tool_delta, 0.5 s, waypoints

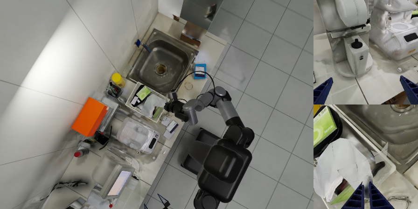R 66 1392 165, -46 81 37, 88 37 29, 9. L -34 1338 -465, -56 27 78, 81 -1 58, 103. Camera 1538, 0 99 11, 100 0 0

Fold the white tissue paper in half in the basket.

R524447462479512485498
